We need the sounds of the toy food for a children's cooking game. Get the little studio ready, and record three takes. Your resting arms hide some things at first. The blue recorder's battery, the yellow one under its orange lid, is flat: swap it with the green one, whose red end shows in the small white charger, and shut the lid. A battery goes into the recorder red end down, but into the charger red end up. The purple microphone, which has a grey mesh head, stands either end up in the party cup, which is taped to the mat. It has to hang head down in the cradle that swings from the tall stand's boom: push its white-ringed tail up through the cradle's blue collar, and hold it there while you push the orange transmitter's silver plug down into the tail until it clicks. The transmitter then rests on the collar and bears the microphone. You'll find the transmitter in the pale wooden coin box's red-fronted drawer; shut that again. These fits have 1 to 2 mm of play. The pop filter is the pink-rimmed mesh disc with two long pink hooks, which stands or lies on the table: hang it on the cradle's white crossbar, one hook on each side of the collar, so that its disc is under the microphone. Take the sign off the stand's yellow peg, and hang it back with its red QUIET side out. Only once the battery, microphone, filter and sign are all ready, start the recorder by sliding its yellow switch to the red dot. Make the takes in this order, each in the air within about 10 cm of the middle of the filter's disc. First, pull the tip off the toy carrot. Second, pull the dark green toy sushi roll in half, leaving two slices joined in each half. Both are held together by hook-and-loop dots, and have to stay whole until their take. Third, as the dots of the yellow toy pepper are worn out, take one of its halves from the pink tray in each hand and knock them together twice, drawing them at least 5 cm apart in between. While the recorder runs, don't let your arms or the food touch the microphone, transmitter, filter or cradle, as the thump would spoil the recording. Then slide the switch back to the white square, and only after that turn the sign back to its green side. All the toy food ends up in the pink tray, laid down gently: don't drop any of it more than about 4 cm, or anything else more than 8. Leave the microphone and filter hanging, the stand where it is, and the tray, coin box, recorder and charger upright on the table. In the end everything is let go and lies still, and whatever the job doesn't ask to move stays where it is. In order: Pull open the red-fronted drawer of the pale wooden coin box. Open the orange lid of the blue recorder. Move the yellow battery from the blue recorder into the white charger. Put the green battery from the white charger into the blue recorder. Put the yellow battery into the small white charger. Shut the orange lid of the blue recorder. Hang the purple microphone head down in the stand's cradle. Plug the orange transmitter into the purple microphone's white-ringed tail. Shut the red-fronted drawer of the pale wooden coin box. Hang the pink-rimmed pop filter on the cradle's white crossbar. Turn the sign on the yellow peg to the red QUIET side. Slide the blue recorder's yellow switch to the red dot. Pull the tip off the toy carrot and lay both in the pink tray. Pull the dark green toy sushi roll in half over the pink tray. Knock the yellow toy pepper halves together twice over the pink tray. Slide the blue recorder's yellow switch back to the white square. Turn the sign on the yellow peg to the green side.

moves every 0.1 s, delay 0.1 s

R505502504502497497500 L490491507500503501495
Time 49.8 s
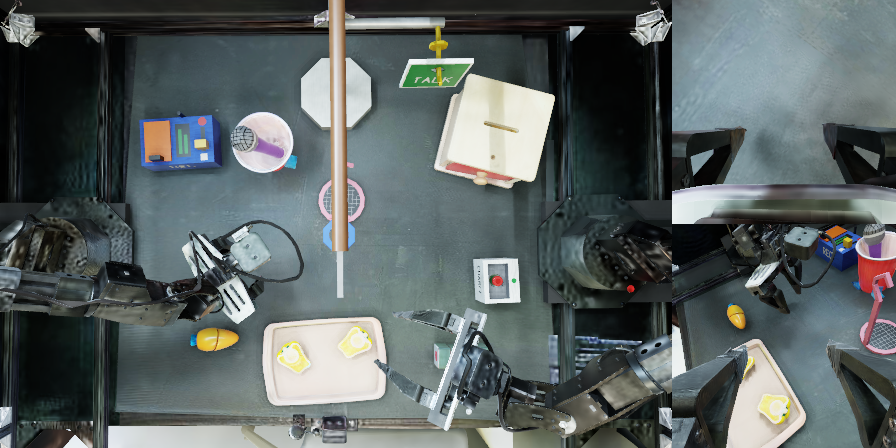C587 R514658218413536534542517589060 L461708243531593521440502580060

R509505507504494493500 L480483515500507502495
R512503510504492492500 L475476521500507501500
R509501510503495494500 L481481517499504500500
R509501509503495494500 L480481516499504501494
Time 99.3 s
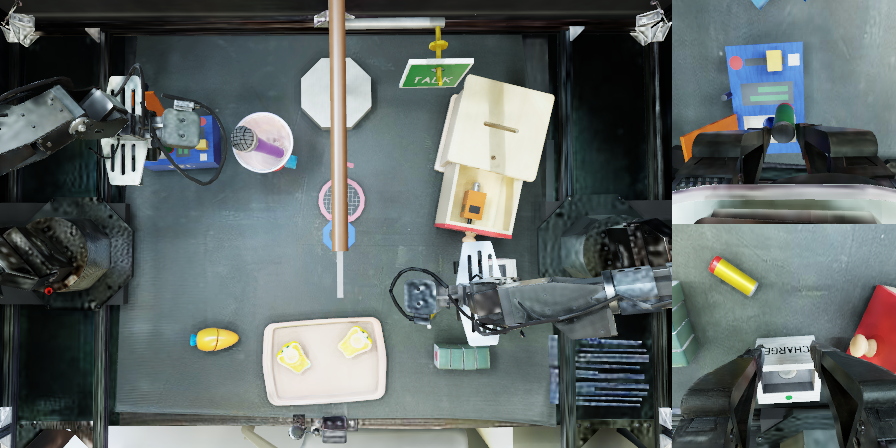C587 R551696231497600501497499600033 L427685292506600503500497600017

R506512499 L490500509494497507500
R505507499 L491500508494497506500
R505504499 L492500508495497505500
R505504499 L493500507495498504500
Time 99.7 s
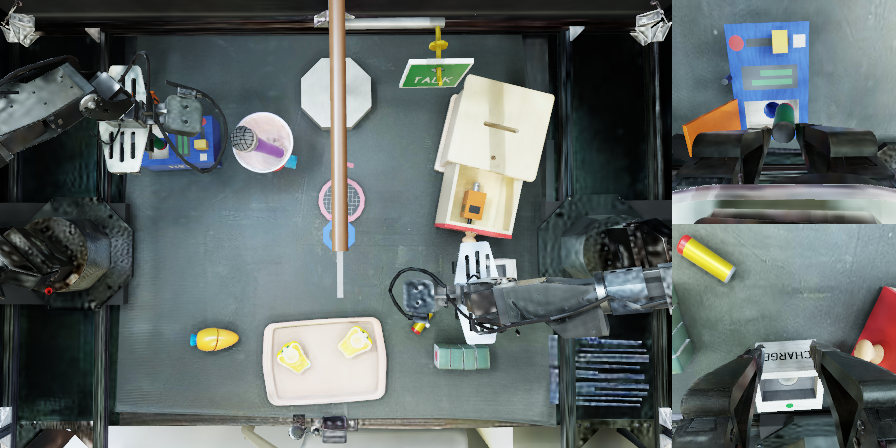C587 R552699231498600501497499600033 L424686294498600496498504600017

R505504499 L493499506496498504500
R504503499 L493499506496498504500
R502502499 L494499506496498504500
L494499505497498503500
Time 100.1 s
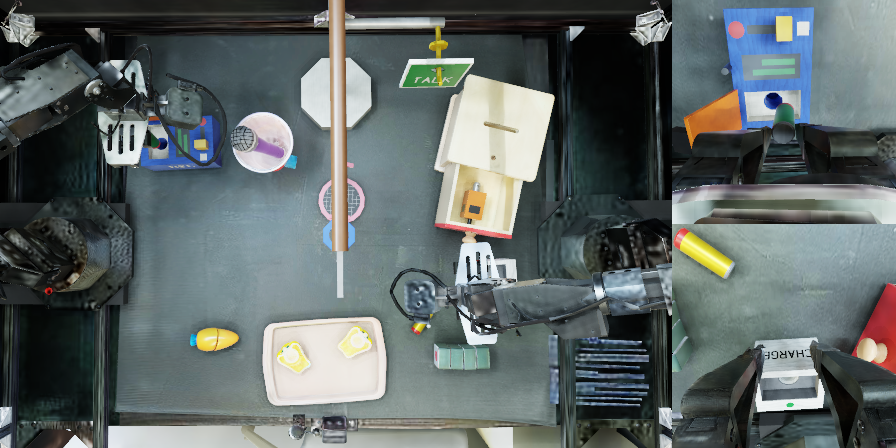C587 R553700230499600502496498600033 L422687295493599491497509600017

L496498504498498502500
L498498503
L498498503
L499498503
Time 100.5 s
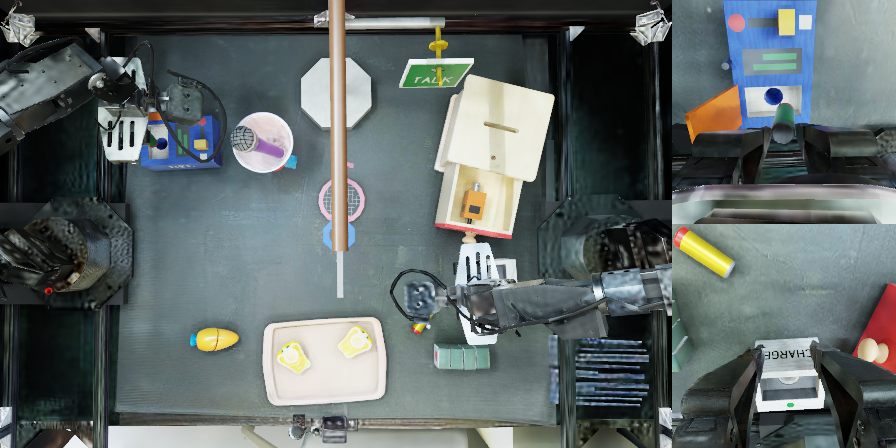C587 R553700230499600502496498600033 L422687296491599489496511599017

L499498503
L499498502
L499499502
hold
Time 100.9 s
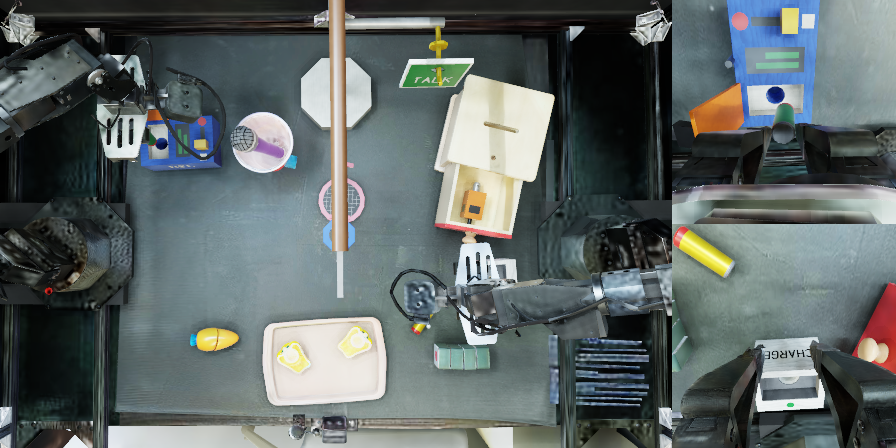C587 R553700230499600502496498600033 L421686296491599488495511599017

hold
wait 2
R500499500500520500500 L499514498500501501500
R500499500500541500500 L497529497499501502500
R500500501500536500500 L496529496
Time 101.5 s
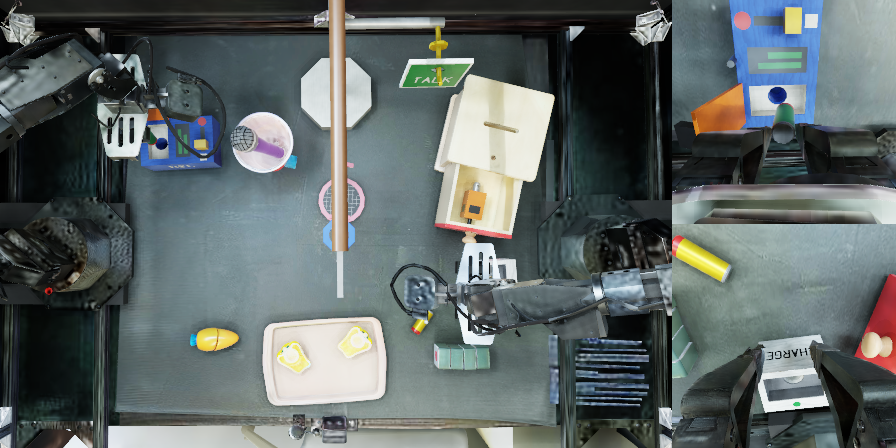C587 R553700230500600502512498599033 L421689297491599489495511599017

R500500501500541501500 L498522497
R500500502500551501500 L500516499501500500500
R500499502500559501500 L500510498
R499498502500560501500 L499506497
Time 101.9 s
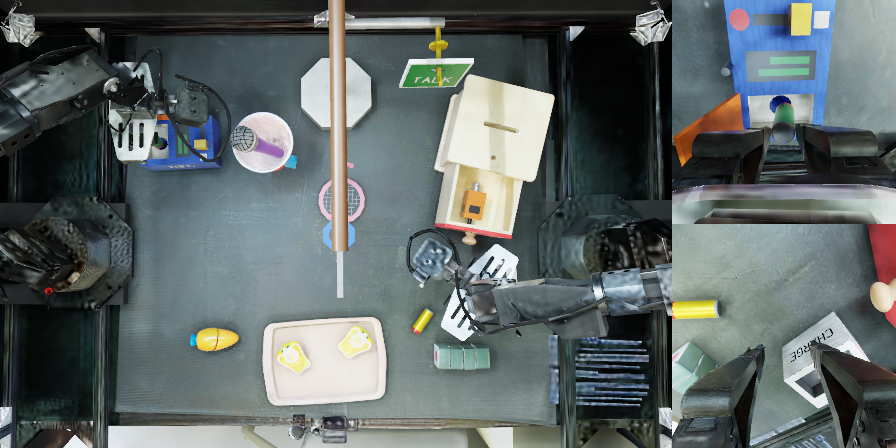C587 R552700230501600502566497575033 L421695297491599489495511599017

R499498503500561501500 L498504496
R500499503500561501500 L498503496
R500499503500561501500 L498503497
R500498503500561501500 L498503497
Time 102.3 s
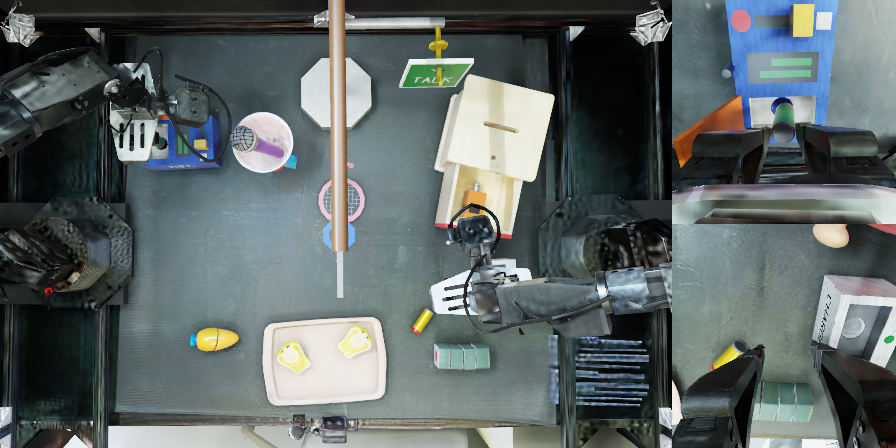C587 R552700231502600501600497506033 L421696297491599489495510599017

R494499496508540498500 L498504497
R489500490515519493500 L499505498
R485500484519506490500 L500505499
R484499483519503490500 L500505499
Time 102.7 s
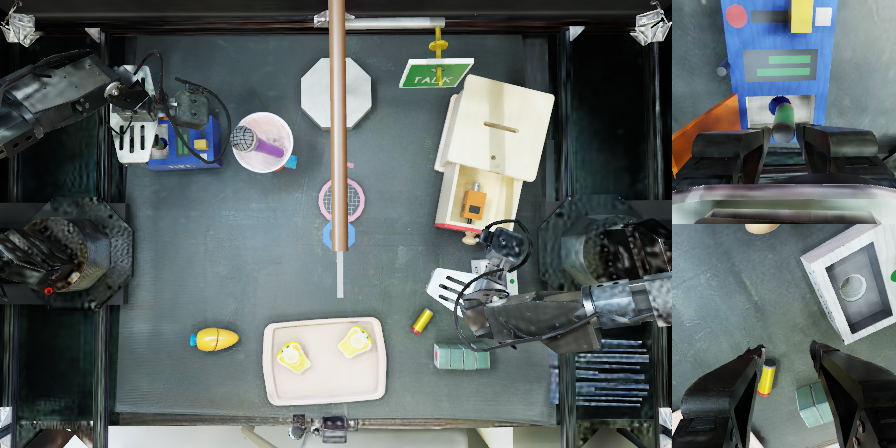C587 R551701230509599510591496459033 L421697297490599489495510599017

R484499485520503490500 L503502503501501500500
R485499485520504489500 L506499506501501499500
R484498485520504490500 L505501504
R484497484520505490500 L503503501
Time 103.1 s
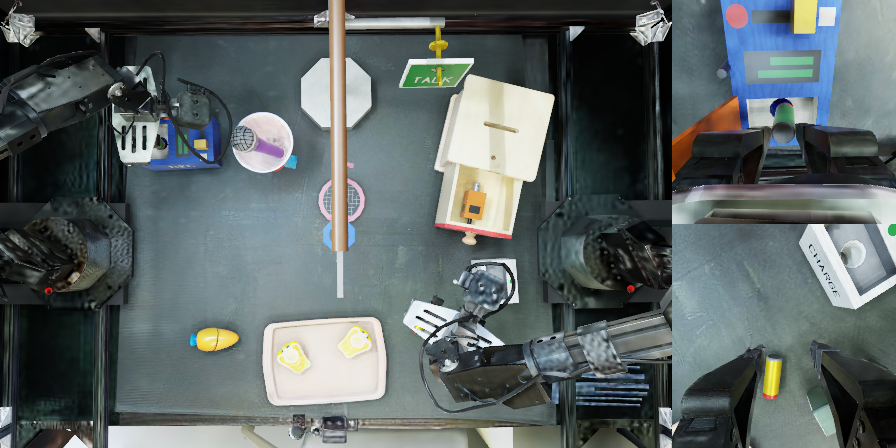C587 R546701224523592532588494453033 L421698297490599489495510599017

R484497484520505490500 L501504499503500497500
R485497485520505490500 L499506497505500496500
R485496484520505490500 L500502498505500496500
R485495484520505490500 L500501498502500498500
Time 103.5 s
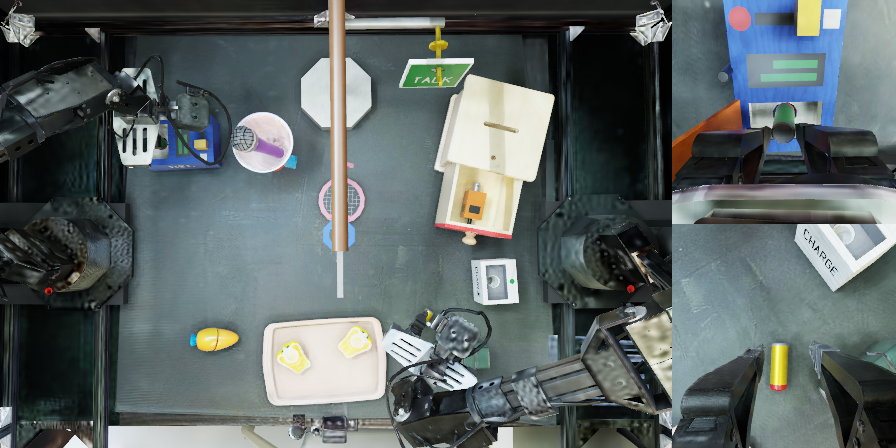C587 R541702219538577551584494447033 L421700297493600493495507600017

R487497486519505490500 L501500498
R488498488517504492500
R491498492512503494500
R494499495507502498500
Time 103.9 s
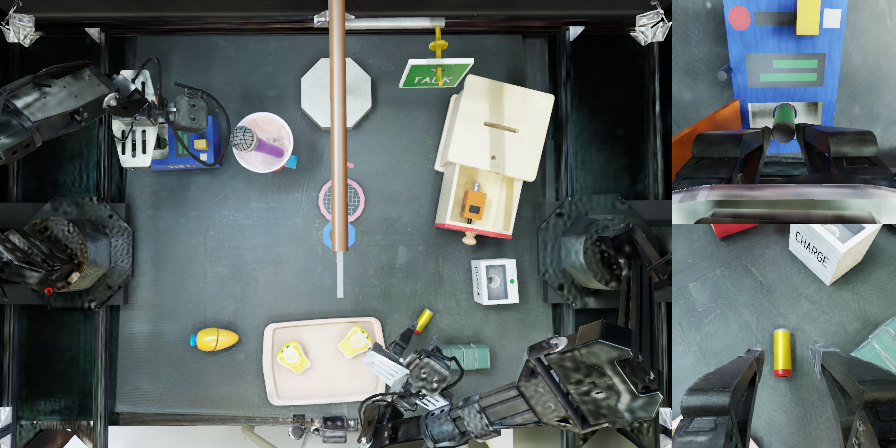C587 R537703214549559564581496441033 L421700297494600494495506600017

R496500498503501501500
R498501499
R498501499
R498501499
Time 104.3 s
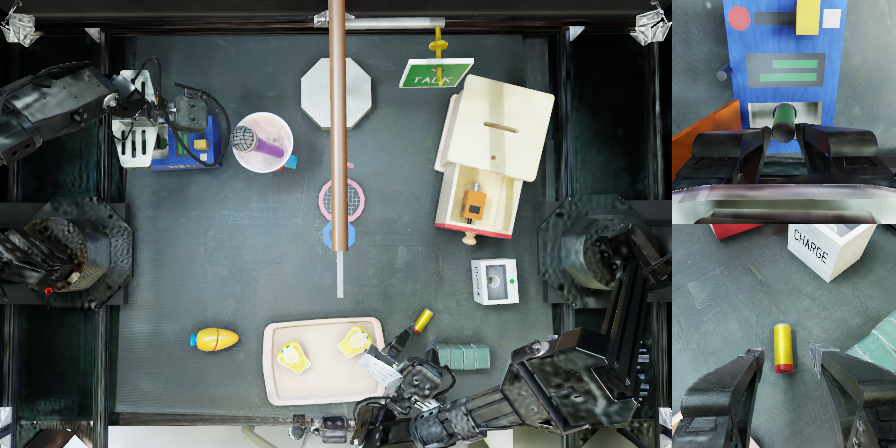C587 R537705213551556566580497440033 L421700297494600494495505600017

R498501499
R498500499
R498499499
R498497499
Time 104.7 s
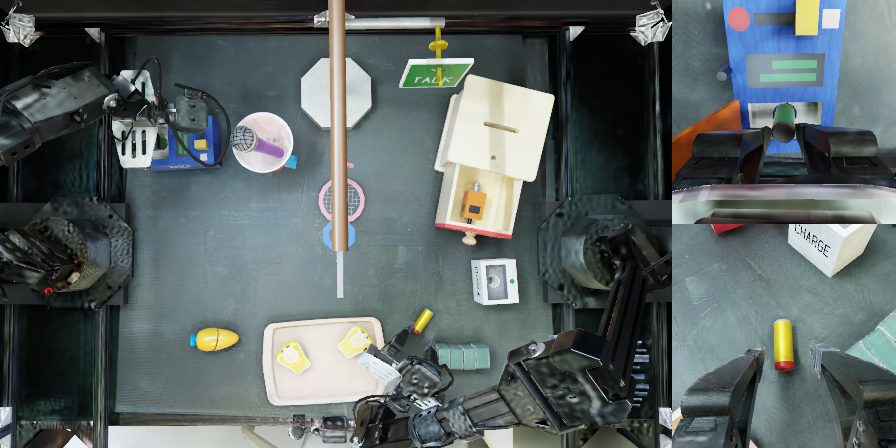C587 R536707213551555566580497440033 L421700297494600494495505600017

R498495499
R498495499
R498495499
R498494499
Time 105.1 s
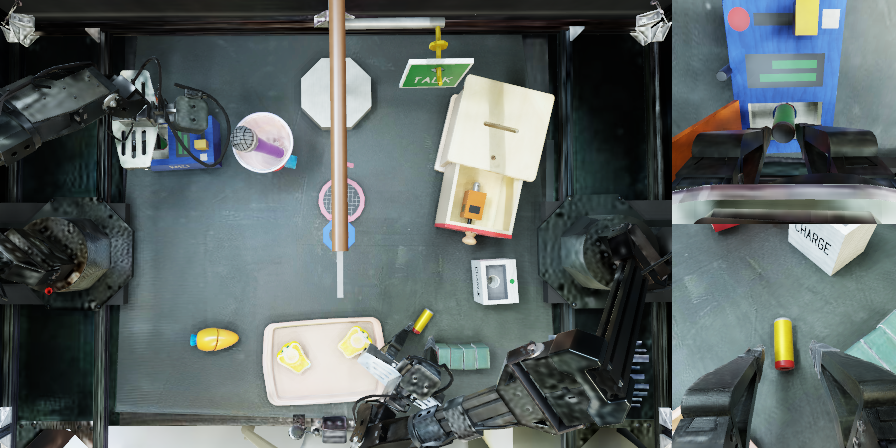C587 R536707213551556566580497440033 L421700297494600494495505600017

R498495499
R499496500
R499496500
R499496500
R500496499
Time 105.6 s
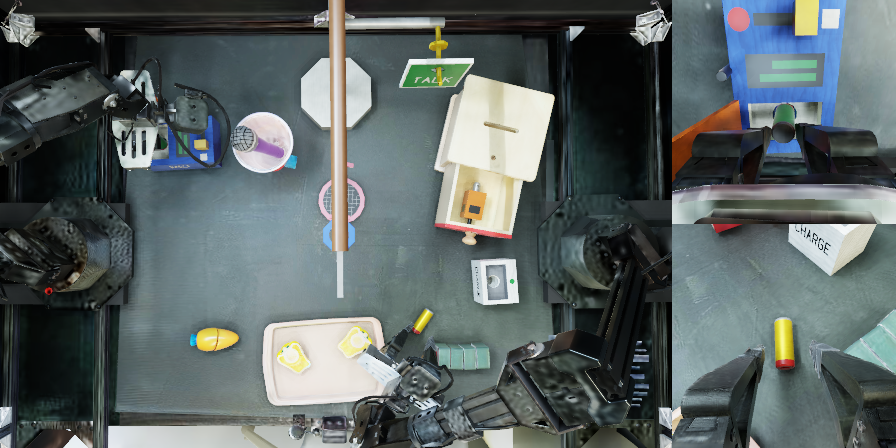C587 R536707213551556566580498440033 L421700297494600494495505600017

R500498499
hold
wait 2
R500506501 L498504499501500499500
R500512501500500499500 L497509497502500499500
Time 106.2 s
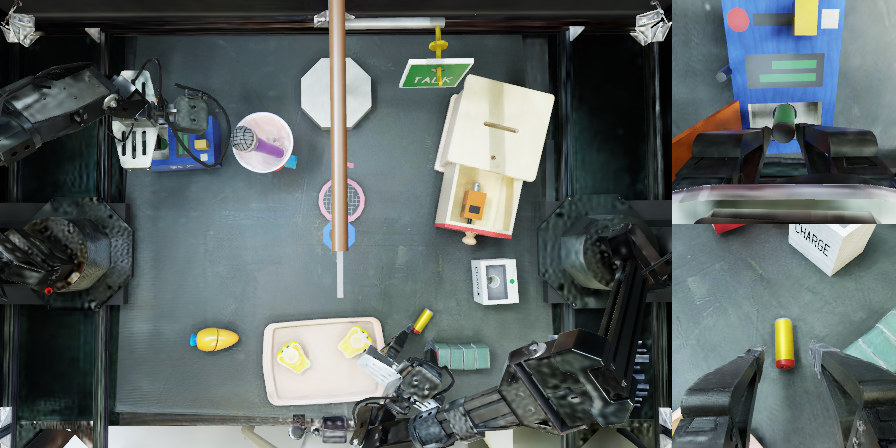C587 R536706213550556566580498440033 L421700297494600494495505600017

R500516502 L497512498503500498500
R501519502 L498513498503500498500
R500520503 L499512501503500498500
R500519502501500499500 L500511502503500498500
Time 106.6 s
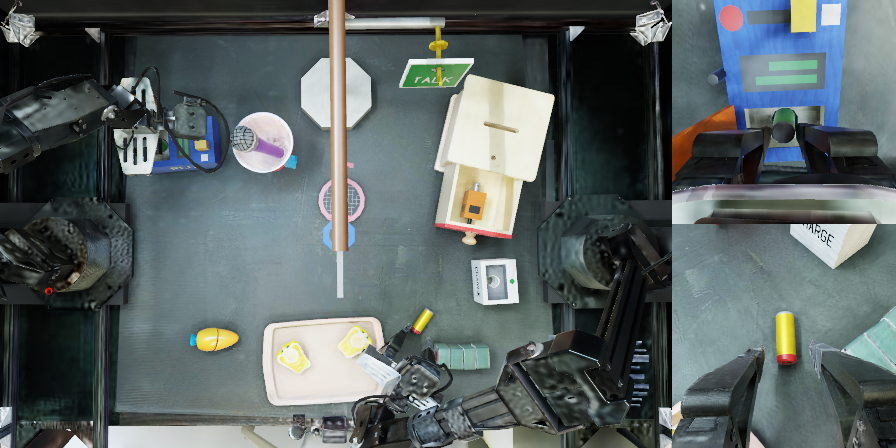C587 R535709213549557565580498441033 L421704296498600498495502600017

R500515502 L500508502
R500511503 L500505502
R501508503 L500502503
R501508503 L500502502
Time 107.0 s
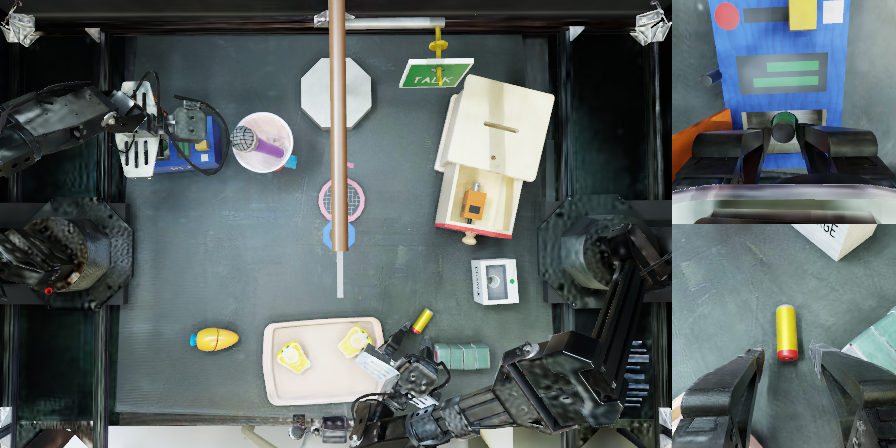C587 R535711212549558565581499441033 L421705296499600499495501600017

R501508503 L500501502
R501508503 L500501502
R501506502501500499494 L499501502501500500514
R500503502501500499494 L500500502501500500514
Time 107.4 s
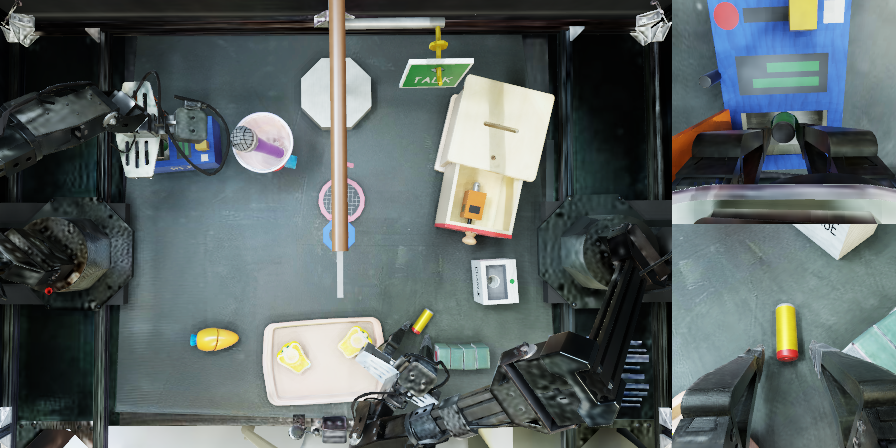C587 R535712213549557566581498441032 L421706296499600500496500600019

R500501502501500500487 L499499502500500500510
R500501500500500500487 L498500501
R500500500500500500487 L498500501
R501500500500500499489
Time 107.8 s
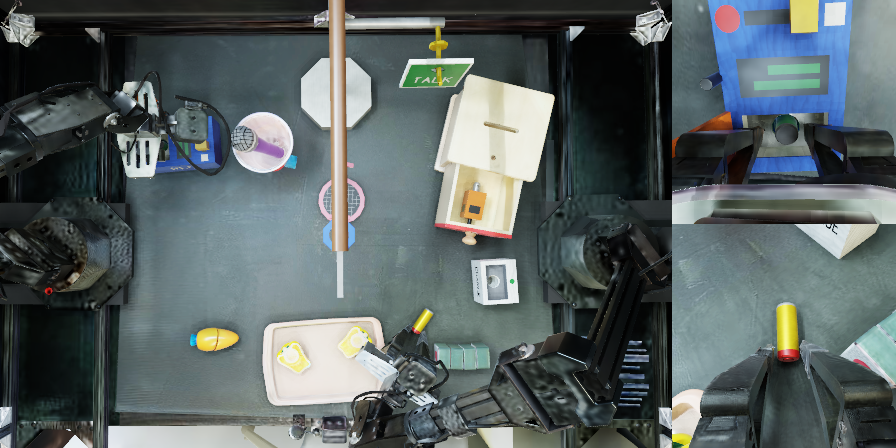C587 R535713213549556566581499441017 L421706296499600500496500600030

R500500501500500500491
R500501500500500500492
R500500500500500500495
R500501500500500500504
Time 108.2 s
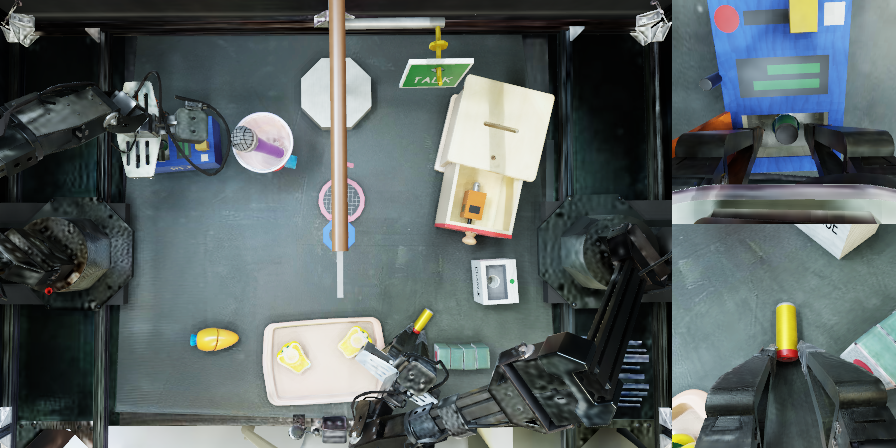C587 R535713213550556566581499441014 L421706296499600500496500600030

R502485500493505501500 L501476504499499497512
R503469501487509501500 L503451507499499494512
R505459503482512503500 L502440510495499488525
R507457505480514504500 L501443509492499483519
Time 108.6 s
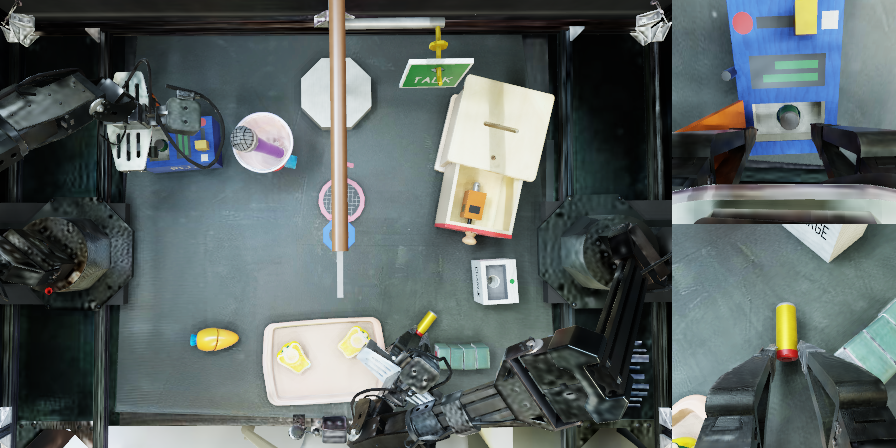C587 R537709213553562558577494436014 L421697297503600497496503600045

R514462508480514503500 L499452512488498482510
R521465510480513503500 L500456514486497482500
R521472511483511503500 L501471524491498488500
R520477510485509503500 L501484534496499494500
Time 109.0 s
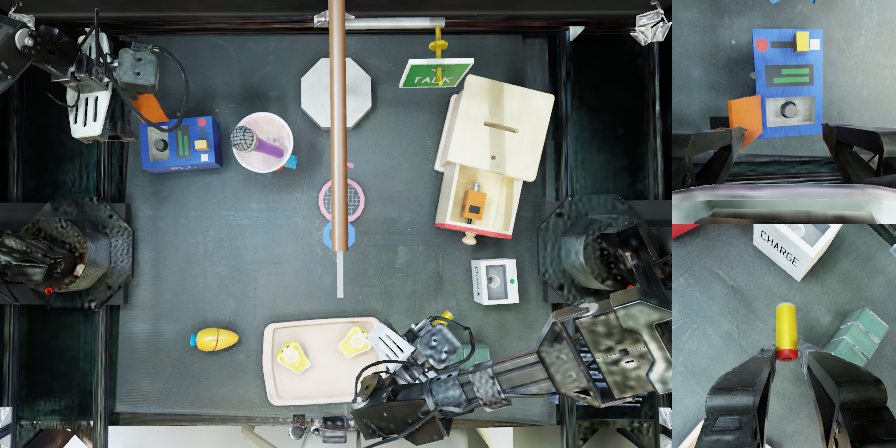C587 R541697216559574533566480427014 L420681303522596483495518598059

R519480509486508502500 L502493539
R514486507491506501500 L503495529
R514485508490507502500 L501511518
R518482509487508502500 L500526511499500499500
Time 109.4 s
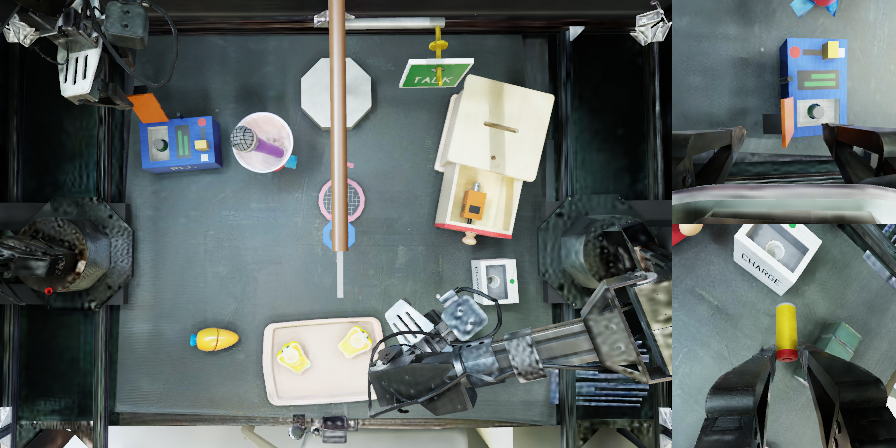C587 R547692219560578517559471425014 L420679314525595481495521598059

R517482509487508502500 L500530508
R511488506492506501500 L500526496
R506495502497502500500 L502521486501500499500
R504498499486481499500 L503506474
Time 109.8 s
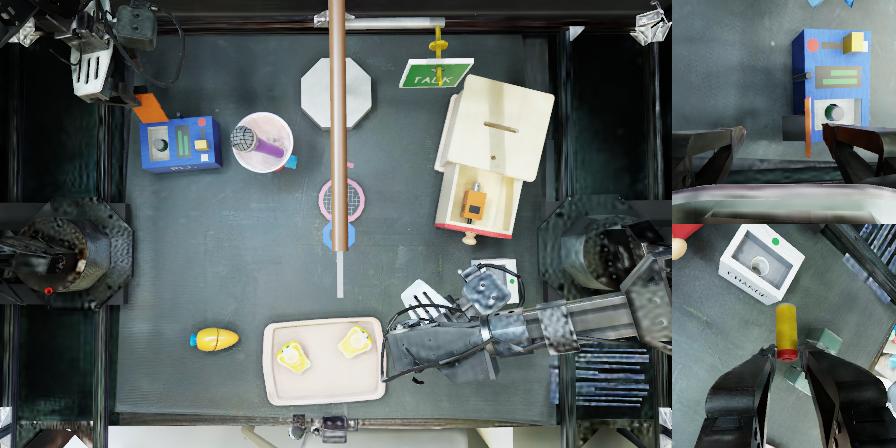C587 R551687222559581503553464424014 L419688315526595480495522598059

R503498499473462499500 L504492465
R502498499466453499500 L506488459
R502499500466452499500 L506491455
R501499501478469499500 L505495467
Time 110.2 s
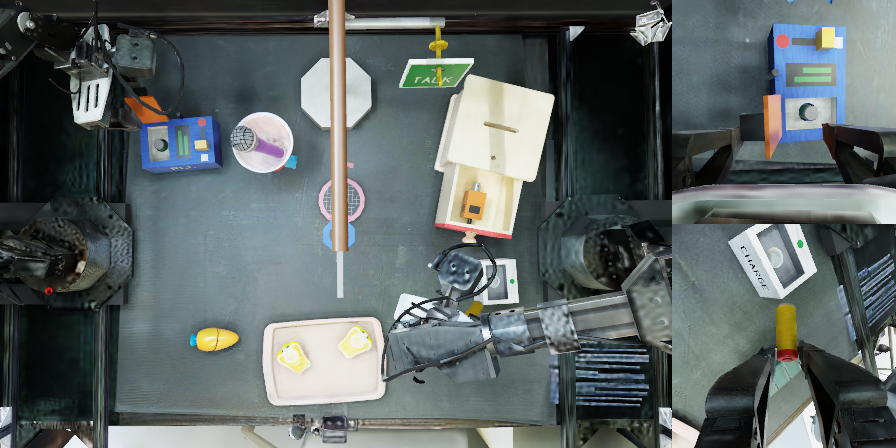C587 R551687221559581504578444471014 L419687305526595482495520598059

R501499501478468499500 L505504468
R501499500471460498500 L504510465
R500500501466452498500 L505517465
R500500501465451498500 L505522469
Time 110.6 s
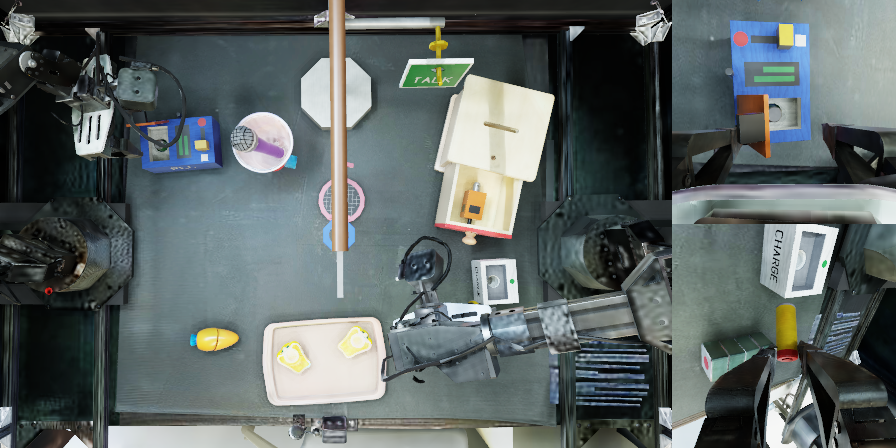C587 R551687220558581505576444532014 L420689294526595482495520598059

R499501500465451498500 L504525478498500500500
R498501500465451498500 L503526483
R498501499465451498500 L502523489
R498501499465451499500 L502520491
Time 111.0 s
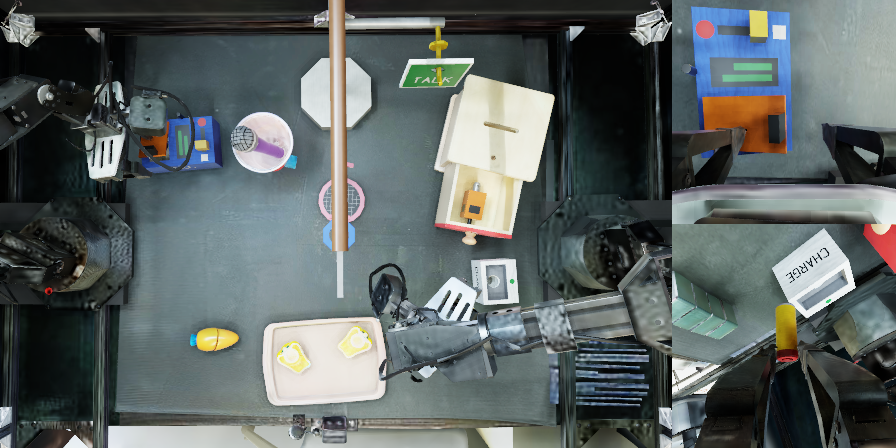C587 R552687219557582505533471590014 L421696288526595482494520598059

R510500507477468499500 L501512493
R522499515489485500500 L502506494
R528498518496495500500 L501504494
R527497519497498501500 L501504495
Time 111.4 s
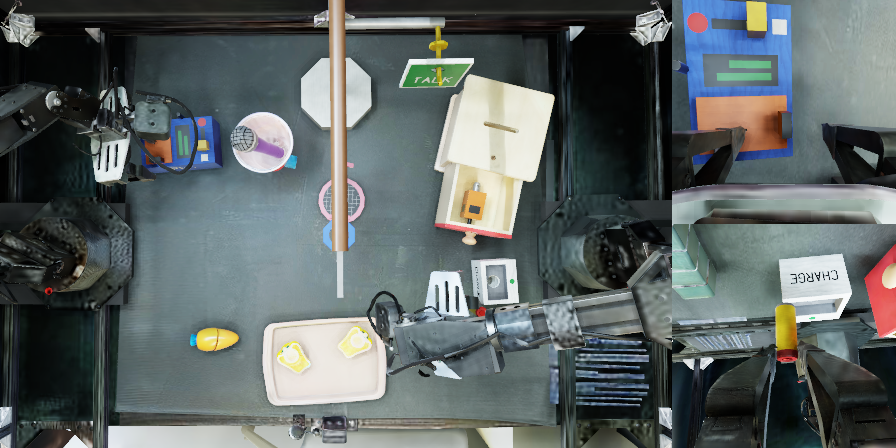C587 R557687222557582505497496600014 L421699288527595482494520598059

R525498517498498501500 L501505494
R521499515 L501505494
R518499512498498501500 L501504494
R515499510 L501504494
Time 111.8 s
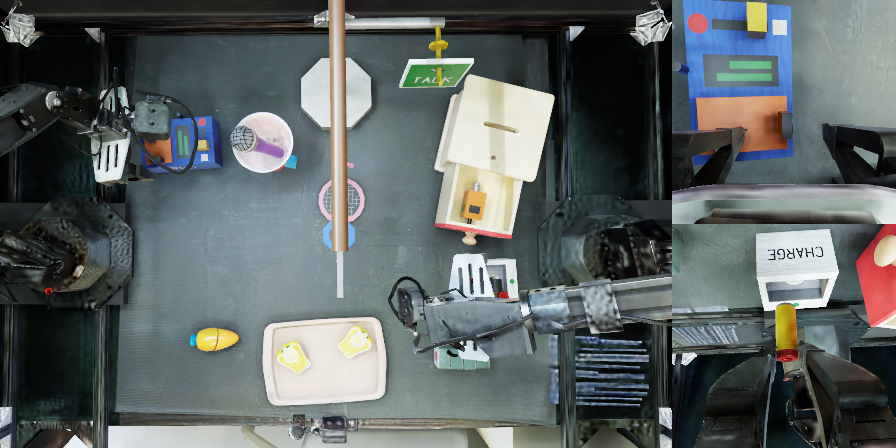C587 R565686228556582505495497600014 L421699288527595482494520598059

R510500506 L501504494
R506504504 L501504494
R504506502 L501504494
R503507502498499500500 L501504494
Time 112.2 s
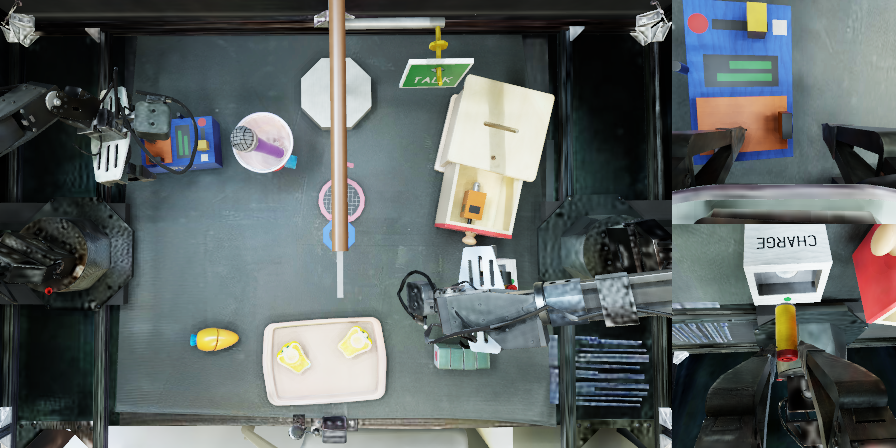C587 R568687230556583505495498600014 L421699288527595482494520598059

R503507502 L501504494
R502507501 L501504494
R502507501 L501504494
R503508501 L501504494
